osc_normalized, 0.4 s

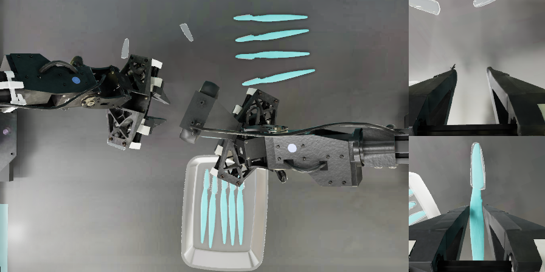R 6 -36 95, 13 29 -95, 91 -41 0, 9. L 46 88 55, -8 -40 -91, 97 -24 2, 28. Camera -12 -9 870, 1 2 -100, 1 -100 -2

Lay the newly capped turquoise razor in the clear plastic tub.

[-0.176, -0.025, 0.019, -0.019, -0.040, -0.459, 1.00, 0.024, 0.105, -0.014, 0.002, -0.002, -0.362, 0.14]
